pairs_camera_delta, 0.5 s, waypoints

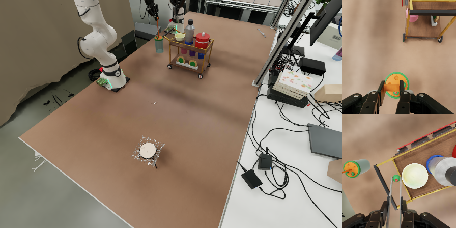R 32 -717 995, -13 59 79, 62 67 -40, 28. L -119 -809 1215, 39 69 61, -45 72 -53, 27. Camera 780, -1 -60 -80

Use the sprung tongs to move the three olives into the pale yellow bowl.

R: position x=+19 y=+66 z=+8 rotation rx=+1.4 ry=-1.4 rz=-14.5 grip=-2 | L: position x=+0 y=+0 z=+0 rotation rx=+0.4 ry=+0.4 rz=+0.6 grip=-27
